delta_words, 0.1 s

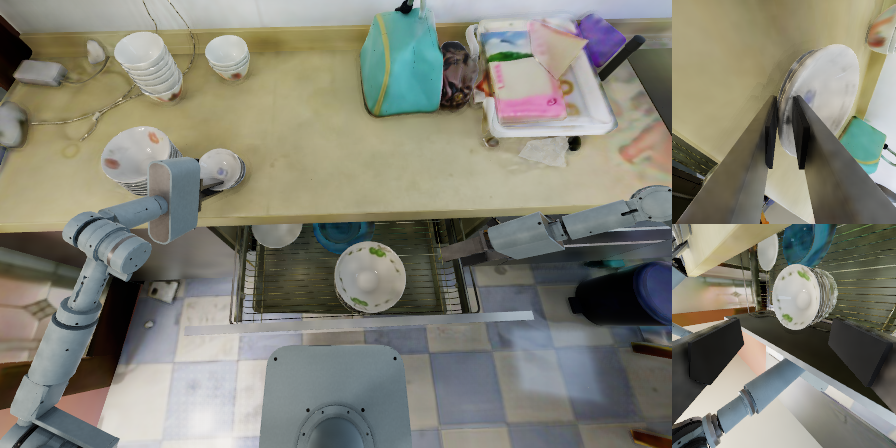R 265 603 163, -69 72 -7, 72 70 6, 88. L -286 605 337, 20 74 64, 23 -67 70, 14. Base. Head 0 68. Camera 643, 0 93 37, 100 0 0

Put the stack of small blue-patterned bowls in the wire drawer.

R right 0 close 1 L up 10 near 2 tipaway 0 close 5 B500500500
